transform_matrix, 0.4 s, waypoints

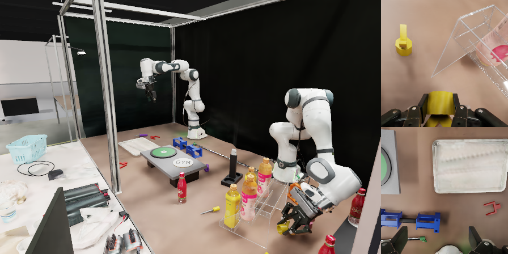R 502 -445 448, -15 -4 -99, 4 -100 3, 87. L 532 841 91, 45 -45 -77, -36 -88 31, 39. Camera 1284 1222 755, -56 -78 -28, -82 58 0
right matrix: 0.987 0.044 -0.152 0.502 0.039 -0.998 -0.039 -0.445 -0.153 0.032 -0.988 0.448; gripper: 0.087
left matrix: 0.816 -0.361 0.451 0.532 -0.138 -0.880 -0.454 0.841 0.561 0.308 -0.768 0.091; gripper: 0.039

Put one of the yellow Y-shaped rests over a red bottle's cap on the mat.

left matrix: 0.823 -0.363 0.438 0.525 -0.141 -0.876 -0.461 0.837 0.551 0.318 -0.772 0.097; gripper: 0.000
